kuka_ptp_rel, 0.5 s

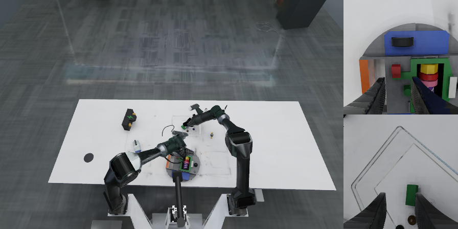R joints 11 129 -92 55 57 -60, 445 -63 67, 7 71 -70, 63 -58 -52, 32. L joints -55 106 -76 7 56 -50, 237 -6 105, 15 -3 -99, -19 -98 0, 28. Camera -110 8 1059, 53 2 -85, 1 -100 -2

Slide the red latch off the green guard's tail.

R: GRIP(31.5)
L: PTP_REL {A1 0.68, A2 3.12, A3 4.62, A4 0.57, A5 -7.73, A6 -0.42}
L: GRIP(27.9)
